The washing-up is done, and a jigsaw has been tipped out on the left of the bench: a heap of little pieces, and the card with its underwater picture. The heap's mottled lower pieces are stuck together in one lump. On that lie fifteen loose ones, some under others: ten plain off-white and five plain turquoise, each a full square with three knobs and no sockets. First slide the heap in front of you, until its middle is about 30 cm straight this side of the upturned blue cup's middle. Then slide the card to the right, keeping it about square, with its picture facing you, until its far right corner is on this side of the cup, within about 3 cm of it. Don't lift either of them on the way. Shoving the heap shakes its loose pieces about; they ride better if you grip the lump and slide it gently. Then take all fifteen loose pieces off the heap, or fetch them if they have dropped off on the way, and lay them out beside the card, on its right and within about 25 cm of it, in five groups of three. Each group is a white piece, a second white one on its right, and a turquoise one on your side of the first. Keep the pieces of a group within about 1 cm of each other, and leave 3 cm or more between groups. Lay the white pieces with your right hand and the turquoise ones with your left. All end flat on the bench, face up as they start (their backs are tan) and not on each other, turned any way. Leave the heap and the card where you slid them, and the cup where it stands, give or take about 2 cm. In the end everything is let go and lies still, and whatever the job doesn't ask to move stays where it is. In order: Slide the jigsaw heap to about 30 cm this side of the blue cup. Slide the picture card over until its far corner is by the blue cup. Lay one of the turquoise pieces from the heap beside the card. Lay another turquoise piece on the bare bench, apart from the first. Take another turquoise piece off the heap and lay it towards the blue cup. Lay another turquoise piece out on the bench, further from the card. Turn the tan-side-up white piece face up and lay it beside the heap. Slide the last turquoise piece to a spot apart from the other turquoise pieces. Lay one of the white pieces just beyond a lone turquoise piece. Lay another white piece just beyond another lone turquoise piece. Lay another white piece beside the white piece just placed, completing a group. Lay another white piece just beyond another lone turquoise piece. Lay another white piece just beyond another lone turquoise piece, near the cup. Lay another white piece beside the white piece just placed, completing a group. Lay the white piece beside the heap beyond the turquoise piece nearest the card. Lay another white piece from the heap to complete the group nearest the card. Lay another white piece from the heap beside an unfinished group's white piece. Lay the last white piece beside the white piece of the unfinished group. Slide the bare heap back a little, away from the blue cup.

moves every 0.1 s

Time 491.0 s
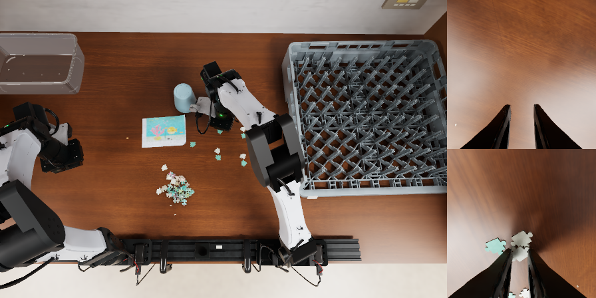C572 R502721340500600498530502595018 L395708302499600499593502536024

R507498502
R507499502
R507499502
R507499502
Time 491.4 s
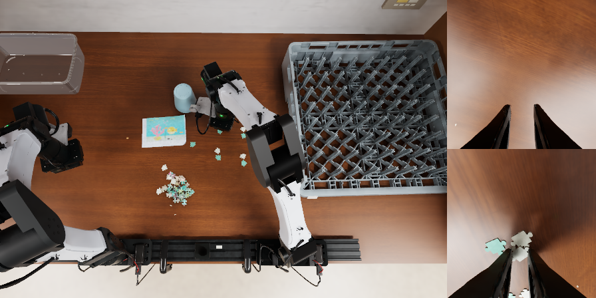C572 R502721340500600498530502595018 L395708302499600499593502536024

R507499501
R507499501
R507499502
R507499502
R507499502
R507499502
R504485507503499501500
R501471512506499502500
R501470512506499502500
R500468513507499503500
R500469514507499503500
